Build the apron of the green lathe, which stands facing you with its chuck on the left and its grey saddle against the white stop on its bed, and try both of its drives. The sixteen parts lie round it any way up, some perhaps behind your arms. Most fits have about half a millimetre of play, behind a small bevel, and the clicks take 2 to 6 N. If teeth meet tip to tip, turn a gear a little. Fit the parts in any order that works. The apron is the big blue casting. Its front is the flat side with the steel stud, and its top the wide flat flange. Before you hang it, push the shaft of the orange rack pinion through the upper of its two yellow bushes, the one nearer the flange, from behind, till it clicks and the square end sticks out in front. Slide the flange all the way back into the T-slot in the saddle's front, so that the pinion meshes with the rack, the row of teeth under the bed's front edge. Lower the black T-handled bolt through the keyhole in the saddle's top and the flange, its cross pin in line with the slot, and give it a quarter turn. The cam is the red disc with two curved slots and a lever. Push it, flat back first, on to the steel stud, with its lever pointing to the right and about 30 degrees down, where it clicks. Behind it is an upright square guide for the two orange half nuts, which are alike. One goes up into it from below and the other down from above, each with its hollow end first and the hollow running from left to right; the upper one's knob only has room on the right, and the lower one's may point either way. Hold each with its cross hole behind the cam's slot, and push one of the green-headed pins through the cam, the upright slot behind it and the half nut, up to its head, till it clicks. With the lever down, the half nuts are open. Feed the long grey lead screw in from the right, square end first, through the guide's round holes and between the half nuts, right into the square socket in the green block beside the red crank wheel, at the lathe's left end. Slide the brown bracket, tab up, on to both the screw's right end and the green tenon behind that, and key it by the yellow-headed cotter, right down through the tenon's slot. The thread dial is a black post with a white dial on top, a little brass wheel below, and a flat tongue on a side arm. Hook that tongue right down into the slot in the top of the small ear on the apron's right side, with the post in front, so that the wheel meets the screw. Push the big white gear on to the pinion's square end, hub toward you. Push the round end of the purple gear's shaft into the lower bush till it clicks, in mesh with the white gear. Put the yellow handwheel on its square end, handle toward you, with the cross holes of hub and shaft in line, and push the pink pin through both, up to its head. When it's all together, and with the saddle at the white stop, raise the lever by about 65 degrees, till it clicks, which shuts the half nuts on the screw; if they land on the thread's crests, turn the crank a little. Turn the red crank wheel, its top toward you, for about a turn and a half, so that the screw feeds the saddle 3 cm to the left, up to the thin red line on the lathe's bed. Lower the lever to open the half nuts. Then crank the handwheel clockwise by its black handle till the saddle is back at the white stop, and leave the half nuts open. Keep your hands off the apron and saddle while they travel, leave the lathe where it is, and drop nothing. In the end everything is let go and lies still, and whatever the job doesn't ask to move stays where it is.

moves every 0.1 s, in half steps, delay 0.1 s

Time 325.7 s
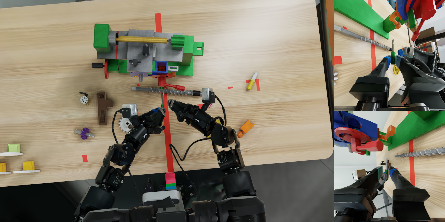C585 R502837287422535552541591501013e554801207 L499840280563541566560421492011e447800197

R513492493
R513494493
R510498497
R508500501
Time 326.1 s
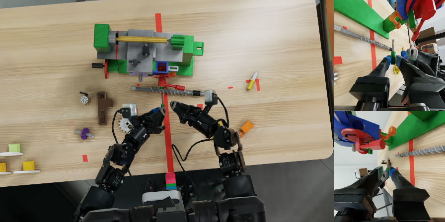C585 R504835286422534552540592501013e554801205 L499840280563541566560421492011e447800197

R506502501
R506502501
R506502501
R504500500
hold
